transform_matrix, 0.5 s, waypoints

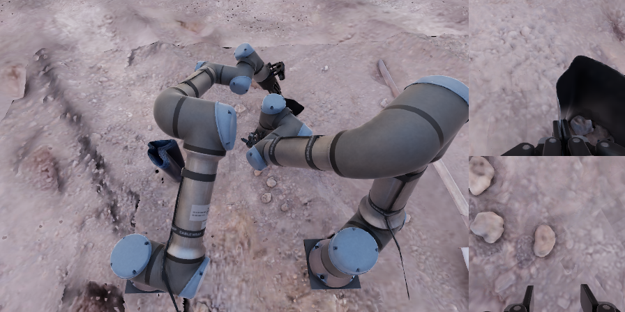R 436 -100 96, -1 5 -100, 53 85 4, 48. L 706 -209 137, -6 -59 -81, -100 8 2, 5. Camera -143 7 1046, 52 1 -86, -2 -100 -2
right matrix: -0.849 0.528 -0.006 0.436 0.527 0.848 0.053 -0.100 0.032 0.042 -0.999 0.096; gripper: 0.048
left matrix: -0.056 -0.996 -0.064 0.706 -0.804 0.083 -0.589 -0.209 0.592 0.019 -0.806 0.137; gripper: 0.005

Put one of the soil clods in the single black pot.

right matrix: -0.741 0.671 -0.003 0.392 0.671 0.741 0.001 -0.085 0.003 -0.001 -1.000 0.076
left matrix: -0.042 -0.998 -0.057 0.707 -0.801 0.067 -0.594 -0.209 0.597 0.021 -0.802 0.138; gripper: 0.000
